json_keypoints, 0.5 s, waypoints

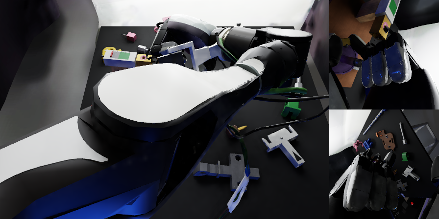R 438 -319 183, 0 0 -100, -56 -83 0, 61, tips 39 115 69, 42 29 76, 23 74 4, 38 72 -9, 49 71 -26. L 483 48 45, -16 34 -93, 89 45 1, 11, tips 35 -90 71, 34 -52 73, 17 -76 7, 31 -76 -4, 42 -80 -24. Camera 138 46 463, 56 0 -83, -4 -100 -3
{"right": {"points": [438.6, -318.1, 303.4, 461.2, -285.0, 183.2, 415.4, -352.2, 183.6], "thumb": [38.7, 115.3, 69.3], "index": [41.6, 28.9, 76.1], "middle": [23.0, 74.3, 4.5], "ring": [38.0, 71.8, -9.5], "little": [49.4, 70.5, -26.0]}, "left": {"points": [502.4, 7.9, 156.1, 496.6, 55.2, 44.9, 469.3, 41.5, 44.7], "thumb": [34.6, -89.9, 71.3], "index": [34.5, -51.8, 73.2], "middle": [17.2, -76.4, 7.4], "ring": [31.0, -75.6, -3.8], "little": [42.3, -79.5, -24.2]}}

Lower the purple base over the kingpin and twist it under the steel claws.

{"right": {"points": [438.5, -318.0, 303.4, 462.7, -283.2, 183.1, 414.2, -354.1, 183.6], "index": [41.8, 29.7, 75.9]}, "left": {"points": [500.0, 8.0, 157.2, 498.0, 53.8, 45.8, 478.8, 48.1, 45.6], "thumb": [34.6, -90.1, 71.4]}}
